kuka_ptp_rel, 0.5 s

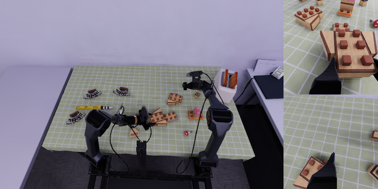R joints -4 110 -80 29 26 -35, 514 -284 126, 65 15 -75, 19 -98 -4, 85. L joints -33 106 -37 50 -43 -20, 269 -15 54, 28 -81 -51, -94 -33 0, 63. Camera -195 18 1016, 57 4 -82, 3 -100 -2

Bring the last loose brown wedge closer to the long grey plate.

R: PTP_REL {A1 -1.86, A2 9.57, A3 -8.57, A4 -16.57, A5 -2.59, A6 21.94}
R: GRIP(86.0)
L: PTP_REL {A1 0.09, A2 0.03, A3 0.04, A4 0.12, A5 -0.07, A6 0.05}
L: GRIP(22.6)
